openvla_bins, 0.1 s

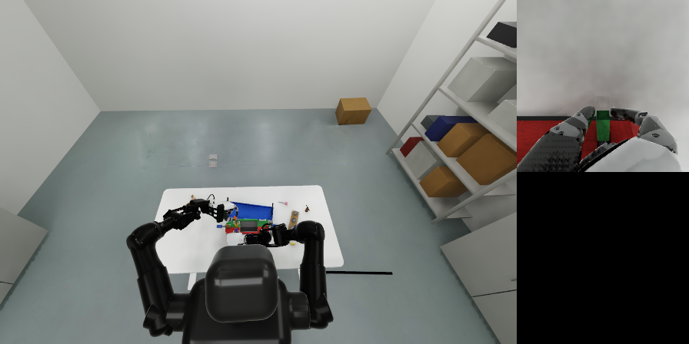R -123 411 1082, -2 49 87, -100 1 -3, 16, tips -1 128 192, -1 166 211, -15 121 160, -37 126 155, -59 132 151. L -126 253 1065, 53 75 38, 53 -65 55, 14, tips 6 110 200, 7 160 212, 18 115 159, 40 119 155, 62 123 151. Camera 1141, 2 -63 -77

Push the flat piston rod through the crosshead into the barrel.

127 128 127 128 127 127 3 128 128 128 128 128 128 128 128 128 128 128 128 128 128 128 127 128 128 129 127 128 0 128 128 128 128 128 128 128 128 128 128 128 128 128 128 128
